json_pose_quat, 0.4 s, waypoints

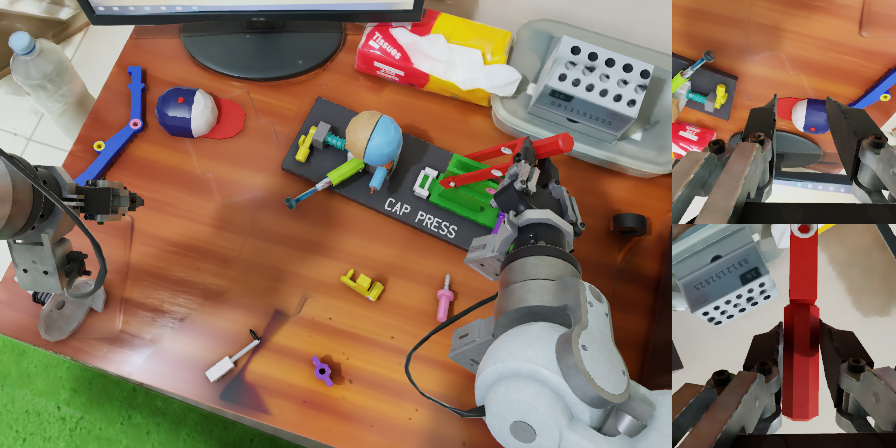R 578 -107 219, 89 9 -45, 12 90 42, 20. L 385 292 208, 37 -8 -93, -19 97 -16, 30. Camera 240 4 842, 29 10 -95, 32 -95 0
{"right": {"position": [0.578, -0.107, 0.219], "rotation": [0.504, 0.162, 0.834, 0.153], "gripper": 0.020}, "left": {"position": [0.385, 0.292, 0.208], "rotation": [0.181, -0.110, 0.975, -0.063], "gripper": 0.030}}

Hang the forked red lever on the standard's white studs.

{"right": {"position": [0.583, -0.065, 0.233], "rotation": [0.508, 0.090, 0.856, 0.034], "gripper": 0.000}, "left": {"rotation": [0.181, -0.110, 0.975, -0.062], "gripper": 0.031}}
